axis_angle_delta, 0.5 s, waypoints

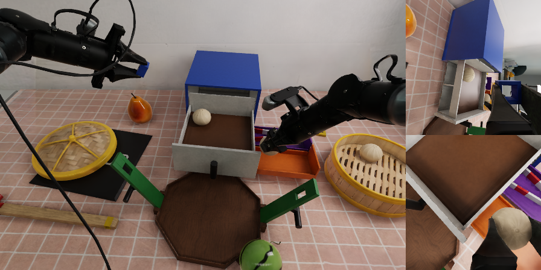R 438 -143 103, 38 36 -85, 61 -79 -6, 42. L 525 173 256, 47 -73 -49, 6 -53 85, 27. Camera 15 33 510, 74 -1 -67, -1 -100 1

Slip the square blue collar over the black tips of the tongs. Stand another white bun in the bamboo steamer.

right position: 0.1 -0.1 1.0; rotation: -0.21 -0.97 -0.11 1.1; gripper: 3.7
left position: 0.0 0.0 0.0; gripper: 2.2
